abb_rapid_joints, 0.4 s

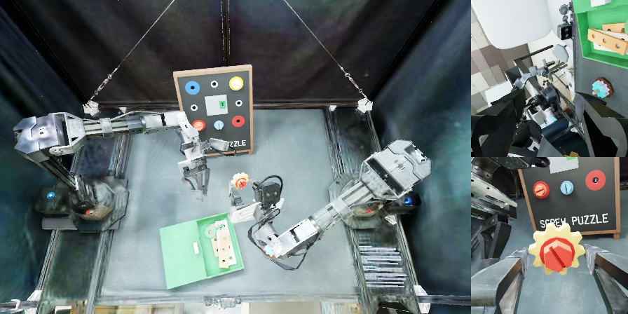R joints 30 12 12 -73 90 133, -13 -40 242, 88 40 -27, 32 -90 -29, 53. L joints 23 6 15 -65 82 37, -45 69 234, -85 -31 -44, 50 -15 -86, 47. Camera -286 -20 962, 44 -1 -90, -1 -100 0
T_ROB_R: MoveAbsJ [30.2,11.8,11.6,-73.2,89.9,132.8], vmax, fine, tool0;
T_ROB_R: g_MoveTo 52.8;
T_ROB_L: MoveAbsJ [23.0,5.8,14.8,-64.6,82.4,36.9], vmax, fine, tool0;
T_ROB_L: g_MoveTo 46.8;

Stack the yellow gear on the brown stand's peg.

T_ROB_R: g_MoveTo 11.9;
T_ROB_L: MoveAbsJ [28.1,9.2,20.9,-75.0,81.0,34.1], vmax, fine, tool0;
T_ROB_L: g_MoveTo 48.0;
